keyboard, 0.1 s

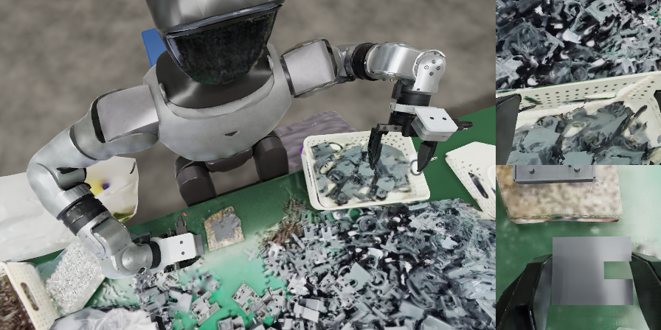R -121 654 -6, 55 82 14, 22 2 -97, 45. L 275 493 139, -7 58 -81, -100 -4 6, 81. Camera 668, 0 96 27, 100 0 0

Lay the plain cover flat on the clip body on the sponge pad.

R> d1 r16 w3 x45
